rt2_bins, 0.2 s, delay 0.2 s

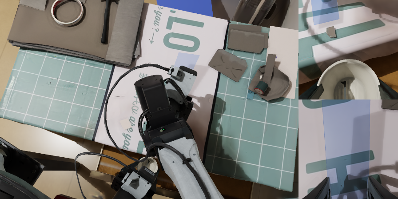R 362 27 41, 63 13 -77, 16 -99 -4, 42. L 172 -12 -25, 89 -3 -45, -4 -100 0, 51. Camera 163 -23 767, 20 12 -97, 52 -85 0

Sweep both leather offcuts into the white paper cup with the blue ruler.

0 119 123 128 128 126 128 176 128 128 128 128 128 128 125
